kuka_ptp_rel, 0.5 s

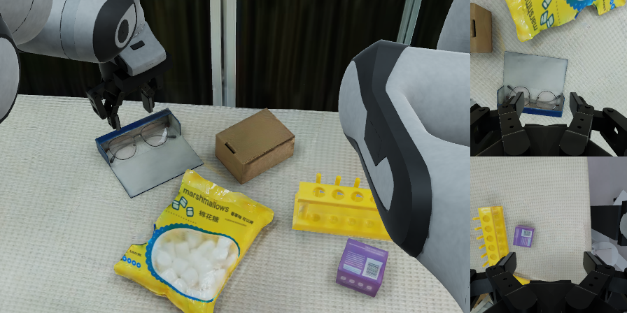R joints -1 -40 -1 -152 0 113 45, 337 -258 322, 0 0 -100, -100 2 0, 85. L joints -5 16 2 -119 -1 135 82, 585 207 164, 0 -1 -100, -76 65 0, 58. Camera -177 -109 973, 65 11 -75, 17 -98 0

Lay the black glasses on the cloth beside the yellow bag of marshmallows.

L: PTP_REL {A1 1.09, A2 12.26, A3 -1.51, A4 11.36, A5 1.04, A6 0.93, A7 8.27}
